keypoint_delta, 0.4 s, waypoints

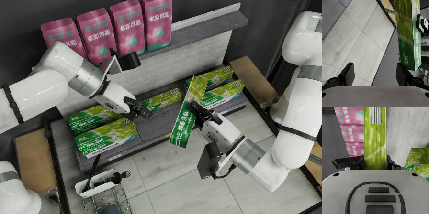R 95 663 386, -70 0 71, 0 100 0, 39. L -54 668 367, 68 71 -17, 61 -68 -41, 73. Camera 1070, 1 86 51, 100 -1 0

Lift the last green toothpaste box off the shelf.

R519461509522619515553583491 L496500499464551499468509529
